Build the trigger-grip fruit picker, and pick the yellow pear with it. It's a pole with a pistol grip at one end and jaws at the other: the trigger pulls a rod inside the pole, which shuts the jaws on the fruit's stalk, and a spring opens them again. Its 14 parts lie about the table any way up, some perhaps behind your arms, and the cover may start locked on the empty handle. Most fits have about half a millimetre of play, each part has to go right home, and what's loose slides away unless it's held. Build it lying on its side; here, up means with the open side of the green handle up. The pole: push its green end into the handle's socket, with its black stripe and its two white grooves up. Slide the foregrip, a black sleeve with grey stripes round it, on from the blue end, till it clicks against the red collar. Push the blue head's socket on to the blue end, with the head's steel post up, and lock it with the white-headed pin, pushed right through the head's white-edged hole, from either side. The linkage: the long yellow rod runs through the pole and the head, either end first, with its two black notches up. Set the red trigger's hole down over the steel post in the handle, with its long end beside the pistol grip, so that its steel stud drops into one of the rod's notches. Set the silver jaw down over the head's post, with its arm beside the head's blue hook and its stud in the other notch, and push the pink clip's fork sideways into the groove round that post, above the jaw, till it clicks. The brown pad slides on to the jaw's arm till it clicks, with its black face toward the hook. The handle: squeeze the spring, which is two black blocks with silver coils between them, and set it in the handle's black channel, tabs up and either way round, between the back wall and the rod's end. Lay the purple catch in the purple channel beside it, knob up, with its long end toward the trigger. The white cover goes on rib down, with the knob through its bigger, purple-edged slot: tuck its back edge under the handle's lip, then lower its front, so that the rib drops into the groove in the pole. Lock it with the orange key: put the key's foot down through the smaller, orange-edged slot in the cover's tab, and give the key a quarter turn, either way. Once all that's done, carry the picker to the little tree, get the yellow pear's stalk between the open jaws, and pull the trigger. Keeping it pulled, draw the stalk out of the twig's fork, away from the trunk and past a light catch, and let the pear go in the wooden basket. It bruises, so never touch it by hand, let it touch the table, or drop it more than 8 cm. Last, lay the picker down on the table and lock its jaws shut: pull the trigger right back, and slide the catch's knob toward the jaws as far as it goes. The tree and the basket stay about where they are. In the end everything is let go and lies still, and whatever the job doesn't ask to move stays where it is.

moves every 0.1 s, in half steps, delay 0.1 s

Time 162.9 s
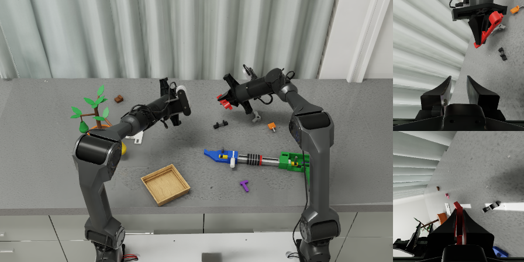C545 R520743529424559528552581471010 L490730521550528582529584454029

R411476397449490551490 L546516397508558469500
R430488412456490543490 L544514413501546473500
R446494428462492538490 L538510428498538476500
R464494446471490528490 L540504463496524480500
R478492459480490520490 L543502492497516484500
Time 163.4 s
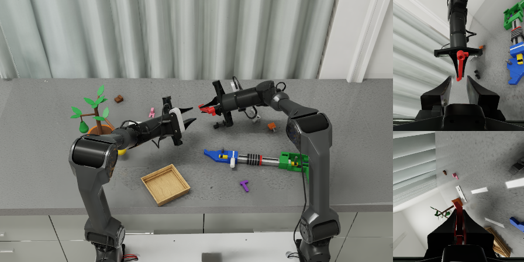C545 R506741516412544517531582451010 L497733503577516562524583449029

R485490468486488515490 L534502505495508488500
R488492468488488513490 L522502507497506490500
R488492468488488513490 L514498507497504490500
R488492468489488512490 L511498506497502490500
R491492471491488511490 L512496505497502490500
